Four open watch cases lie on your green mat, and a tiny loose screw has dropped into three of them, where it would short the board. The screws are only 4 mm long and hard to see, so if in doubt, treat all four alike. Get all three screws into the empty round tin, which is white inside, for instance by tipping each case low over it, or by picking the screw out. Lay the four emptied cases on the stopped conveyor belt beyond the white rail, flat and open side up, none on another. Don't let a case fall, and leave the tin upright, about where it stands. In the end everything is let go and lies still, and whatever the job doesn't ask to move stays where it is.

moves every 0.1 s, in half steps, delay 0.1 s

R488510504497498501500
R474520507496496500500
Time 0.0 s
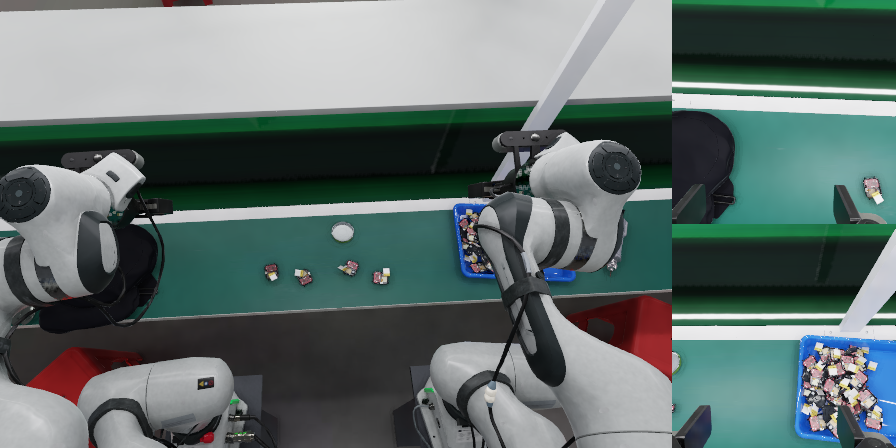C561 R582683371497588548600500507090e573638220 L400684358496588547600500509090e427639210

R451538514491494499500
R431550523488492500500
R417558531486492500500
R434544530490494501500
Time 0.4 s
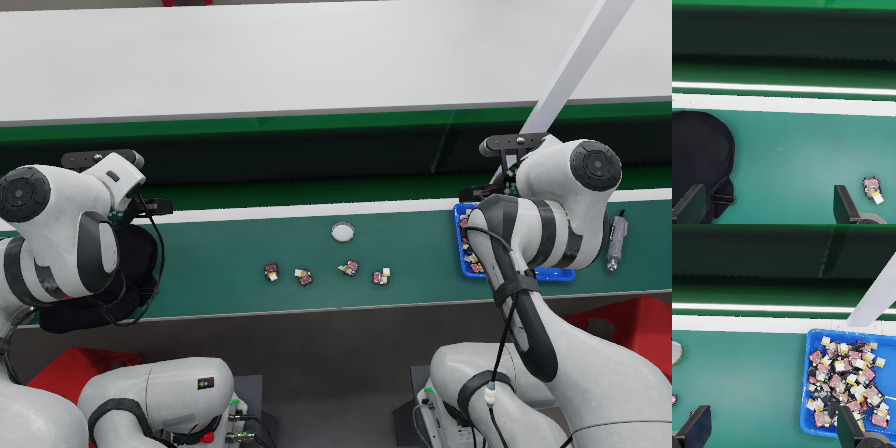C561 R575689372497590543599498511090e574636223 L400684358496588547600500509090e427639210

R433546532489494503495
R431548532489494503495
R421552533489494503495
R430542529491496504500
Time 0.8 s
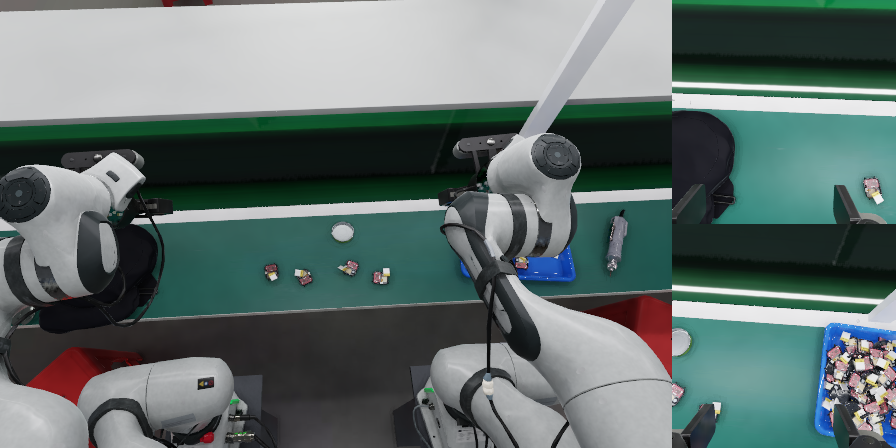C561 R567696374496593538599498515084e575630229 L400684358496588547600500509090e427639210

R425544529489496503500
R423546530489494503500
R415548534487494502500
R426538532489496503500
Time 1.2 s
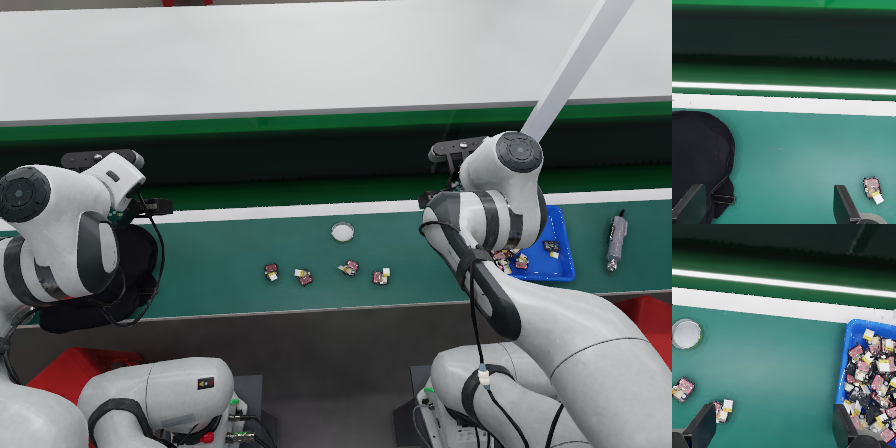C561 R558705376496595532598498519084e576624237 L400684358496588547600500509090e427639210

R423542532487494502495
R419544532486494503495
R412550532486494503495
R424542528489496503500
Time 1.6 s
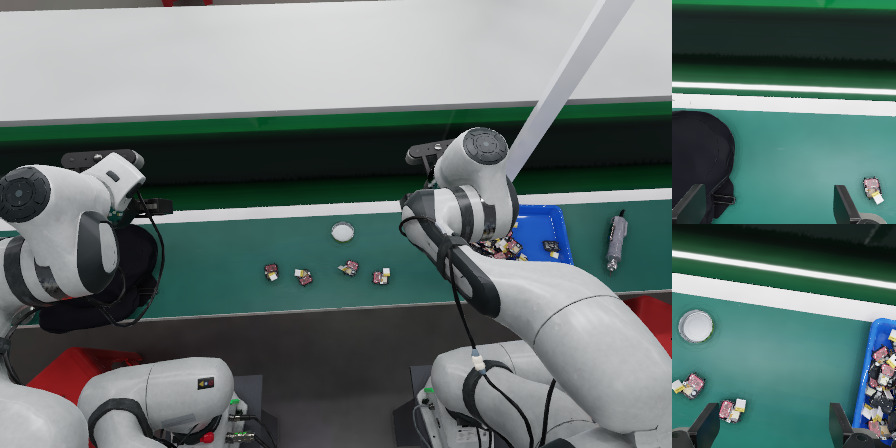C561 R549712379496596526597498523079e575619247 L400684358496588547600500509090e427639210

R420546526489496503500
R416548521489494503500
R408552518487494502500
R421542517489496503500
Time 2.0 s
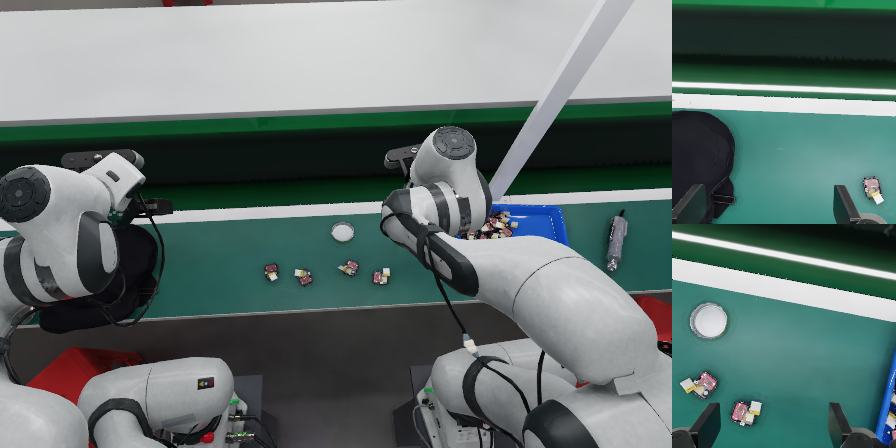C561 R539720380497598521596497527079e573615257 L400684358496588547600500509090e427639210

R419544516492496505495
R416548514495494504495
R409554510497494505495
R422546508497496505500
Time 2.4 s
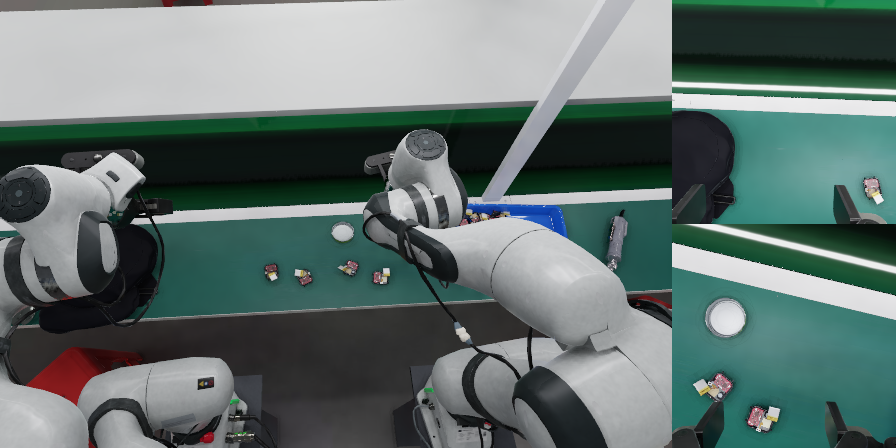C561 R530727380497598518595498531074e571613267 L400684358496588547600500509090e427639210

R422548501497496505500
R419548497498496503500
R413552493500494504500
R424544493500496504500
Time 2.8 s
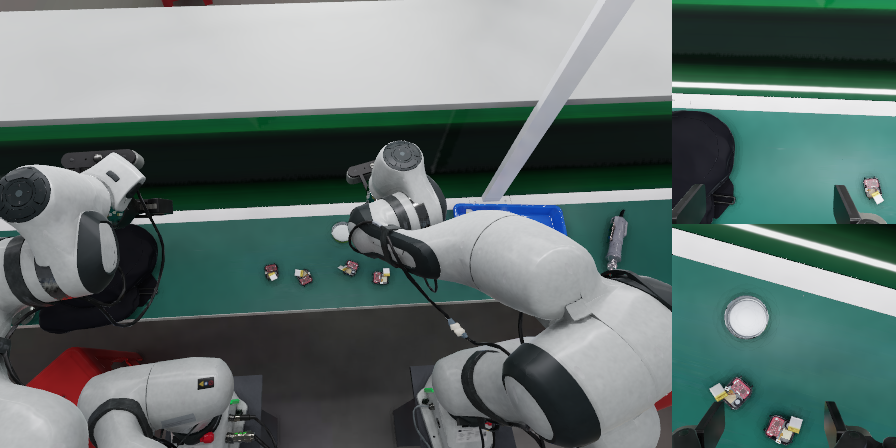C561 R520735379496598517594498534074e568612274 L400684358496588547600500509090e427639210

R426546487500494504496
R426550482498494503500
R420554476501494503500
R433546479
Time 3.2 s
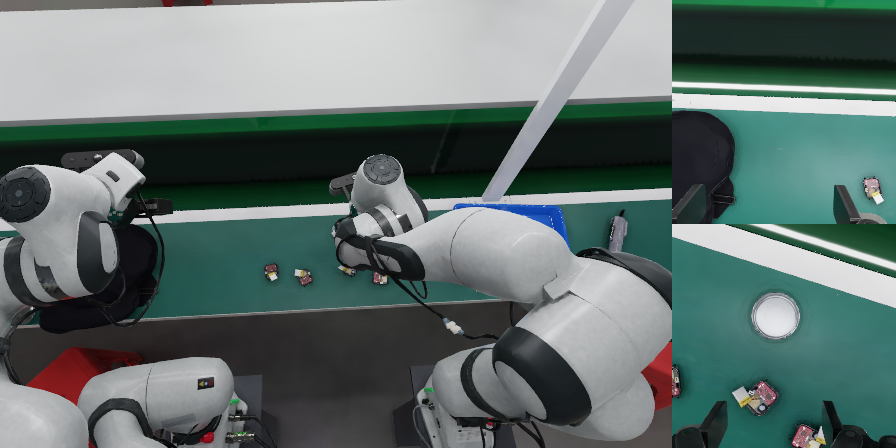C561 R511742375494599516593500538070e566612280 L400684358496588547600500509090e427639210

R434548473502496501500
R435550469500494500500
R432554462502492501500
R440546468501494503500
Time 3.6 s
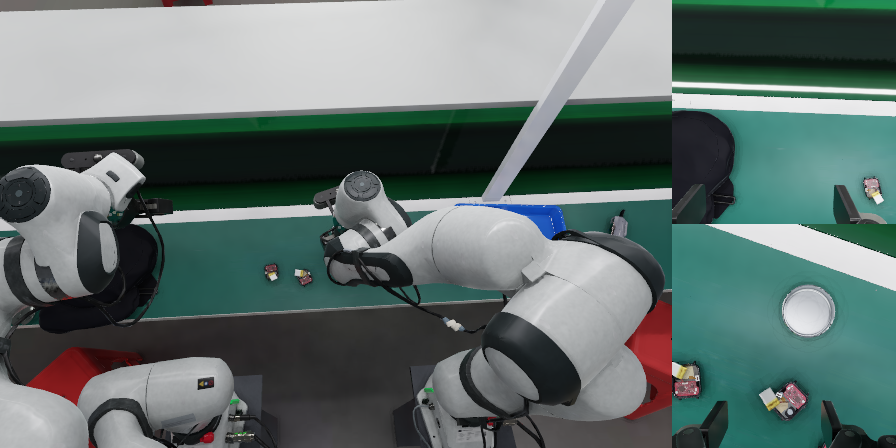C561 R502749370494599516591499541070e563613286 L400684358496588547600500509090e427639210

R439548465501494503495
R439550462501494503495
R433554456502494501495
R442546461
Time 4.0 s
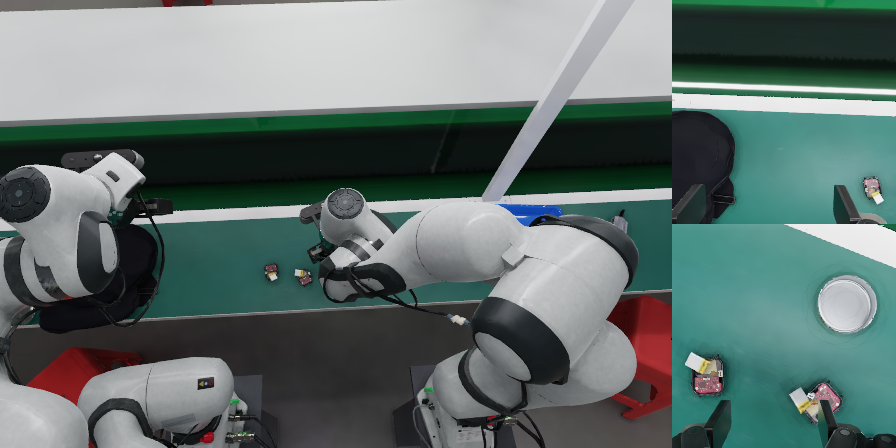C561 R494756364493598516589499545065e560614292 L400684358496588547600500509090e427639210

R439548465498496503500
R440544472498494503500
R441542477498494503500
R442540480
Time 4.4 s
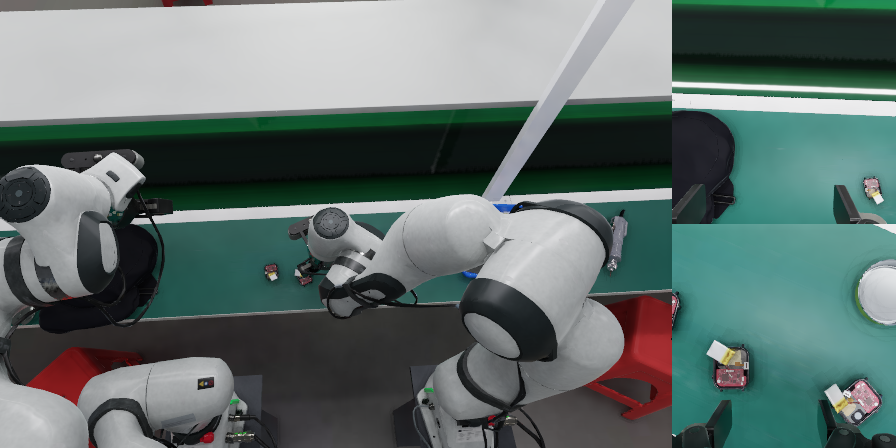C561 R488762358493599516588498548065e557616299 L400684358496588547600500509090e427639210

R448534484498496503500
R459526491
R466522498
R471518501
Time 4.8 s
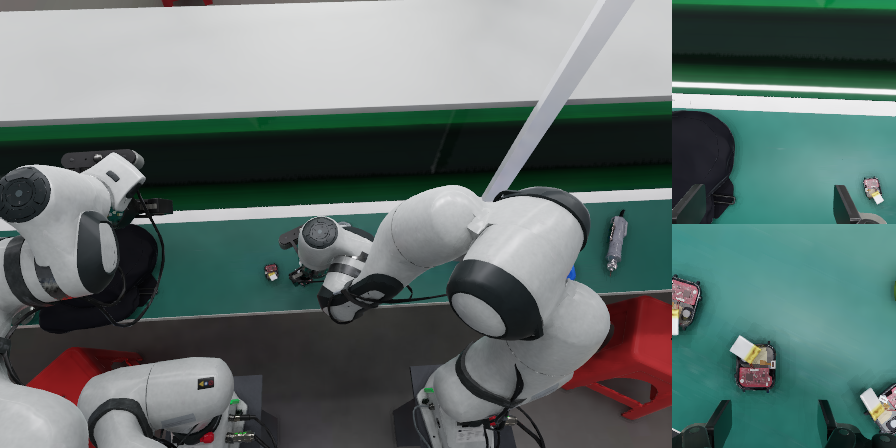C561 R483767355493599514587499549065e555618304 L400684358496588547600500509090e427639210

R474518500501500503500
R473518498
R473518498501498503500
R473518498
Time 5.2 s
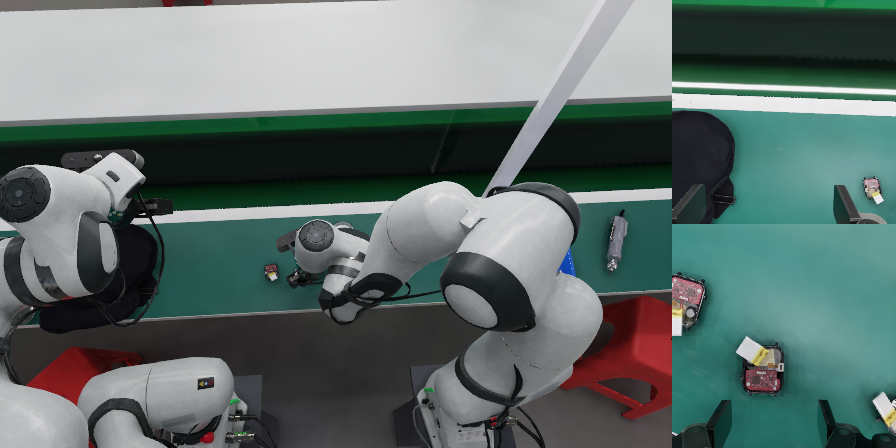C561 R482769355493599515587499550065e553619307 L400684358496588547600500509090e427639210

R477514500
R480510502
R483506504
R485504505
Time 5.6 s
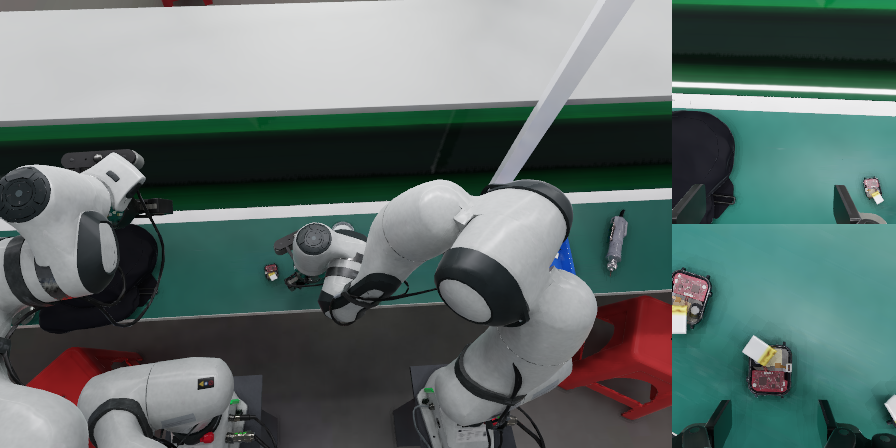C561 R481770354493599514586499551065e552620308 L400684358496588547600500509090e427639210

R485502505
R486504503
R490504501
R494502501
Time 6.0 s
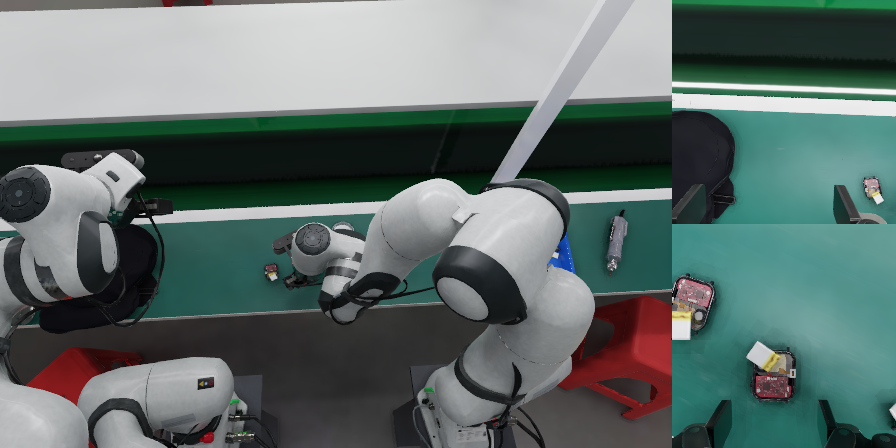C561 R479770355492599515586500550065e552620309 L400684358496588547600500509090e427639210

hold
hold
hold
hold
